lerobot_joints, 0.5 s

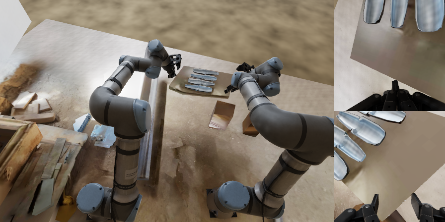R joints -100 -108 -95 -61 119 -32, 605 -418 189, 18 46 -87, 43 -83 -35, 60. L joints -102 -128 -68 -56 70 82, 749 -84 185, 22 -40 -89, -96 8 -27, 0. Camera -151 9 1063, 57 -3 -82, -2 -100 3
{"right_j1.pos": -100.1, "right_j2.pos": -108.0, "right_j3.pos": -95.4, "right_j4.pos": -60.6, "right_j5.pos": 118.9, "right_j6.pos": -32.3, "right_grip.pos": 68, "left_j1.pos": -101.7, "left_j2.pos": -128.0, "left_j3.pos": -67.9, "left_j4.pos": -55.7, "left_j5.pos": 69.8, "left_j6.pos": 82.4, "left_grip.pos": 1}

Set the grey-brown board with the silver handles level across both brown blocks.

{"right_j1.pos": -100.4, "right_j2.pos": -106.1, "right_j3.pos": -93.4, "right_j4.pos": -64.2, "right_j5.pos": 119.6, "right_j6.pos": -33.0, "right_grip.pos": 68, "left_j1.pos": -102.4, "left_j2.pos": -126.4, "left_j3.pos": -66.2, "left_j4.pos": -58.5, "left_j5.pos": 69.4, "left_j6.pos": 82.0, "left_grip.pos": 0}
